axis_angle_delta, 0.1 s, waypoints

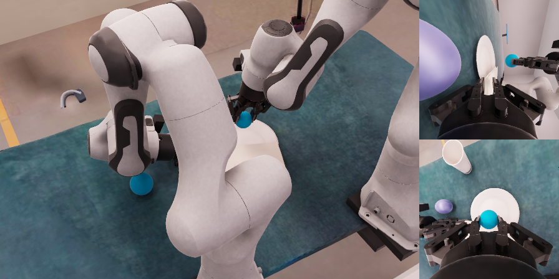R 376 -40 119, 18 10 -98, -28 -95 -15, 37. L 373 80 51, -26 -90 -34, -19 -29 94, 22. Camera -459 564 1118, 59 -35 -73, -51 -86 0

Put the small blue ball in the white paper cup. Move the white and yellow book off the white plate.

right position: 0.0 0.0 0.7; rotation: -0.09 0.97 -0.21 0.3; gripper: 0.0
left position: -0.1 0.0 0.3; rotation: -0.94 -0.32 -0.12 3.2; gripper: 0.0
